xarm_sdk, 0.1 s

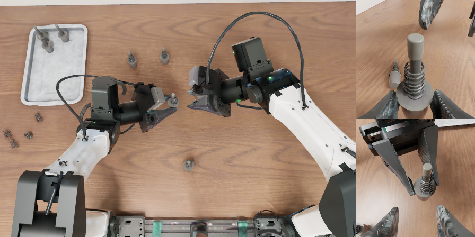R 313 17 194, 3 81 -58, 100 -6 -3, 36. L 320 79 144, 32 -88 -34, -94 -35 1, 26. Camera 28 39 888, 32 2 -95, 0 -100 -2
right.set_servo_cartesian([313.2, 17.2, 193.5, -176.8, -54.3, 83.9])
right.set_gripper_position(317)
left.set_servo_cartesian([319.8, 78.6, 143.8, 178.5, -70.4, -68.3])
left.set_gripper_position(227)

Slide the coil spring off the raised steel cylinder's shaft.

right.set_servo_cartesian([315.8, 18.3, 193.3, -177.8, -54.3, 84.6])
right.set_gripper_position(315)
left.set_servo_cartesian([318.1, 77.0, 146.4, 178.1, -71.2, -68.8])
left.set_gripper_position(0)
